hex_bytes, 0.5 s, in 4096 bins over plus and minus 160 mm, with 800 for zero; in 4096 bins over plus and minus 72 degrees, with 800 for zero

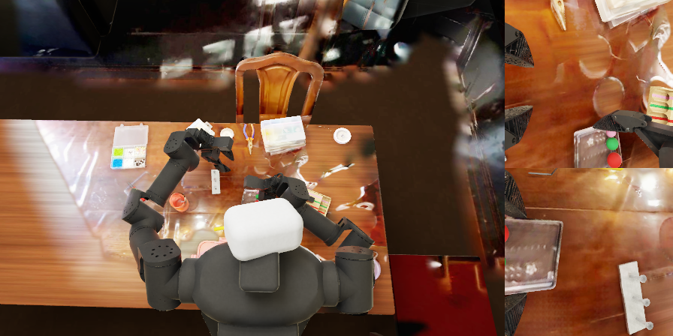R -15 1316 349, -47 88 4, 8 0 100, 81. L -105 1258 485, 48 87 -12, -24 0 -97, 44. Camera 1345, -1 94 35, 100 1 0

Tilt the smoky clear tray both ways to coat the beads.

80F7F68067FE6877FA91B800800800800800800846
